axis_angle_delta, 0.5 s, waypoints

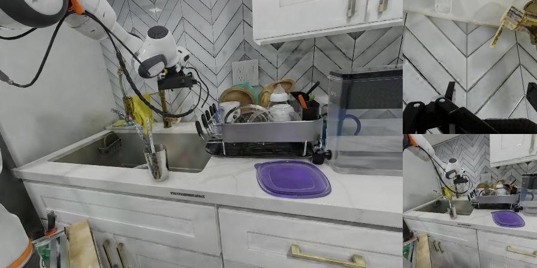R 679 385 459, 51 58 -64, -75 66 1, 86. Camera 184 -480 557, 53 78 -33, 80 -59 -11

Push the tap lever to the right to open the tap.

position: -2.0 -0.9 -0.9; rotation: -0.79 0.60 0.14 2.5; gripper: 8.9
